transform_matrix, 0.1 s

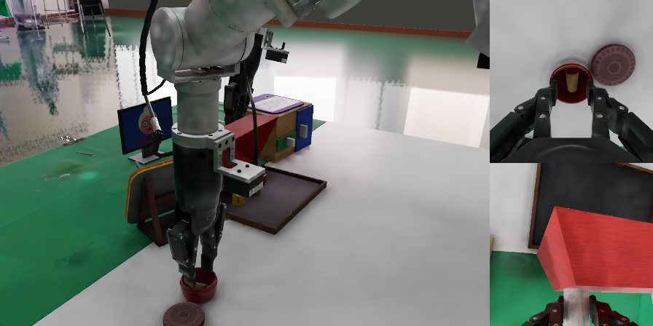R 515 -52 131, 7 26 -96, -12 96 25, 31. L 293 368 47, 5 0 -100, 0 100 0, 38. Camera -96 820 501, 50 -76 -40, -84 -55 0
right matrix: -0.991 -0.118 0.068 0.515 -0.096 0.960 0.263 -0.052 -0.096 0.254 -0.962 0.131; gripper: 0.031
left matrix: -0.999 0.004 0.052 0.293 0.004 1.000 0.003 0.368 -0.052 0.003 -0.999 0.047; gripper: 0.038

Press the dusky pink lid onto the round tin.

right matrix: -0.991 -0.118 0.068 0.515 -0.096 0.960 0.262 -0.052 -0.096 0.253 -0.963 0.132; gripper: 0.000
left matrix: -0.999 0.007 0.051 0.291 0.007 1.000 0.003 0.375 -0.051 0.004 -0.999 0.047; gripper: 0.080
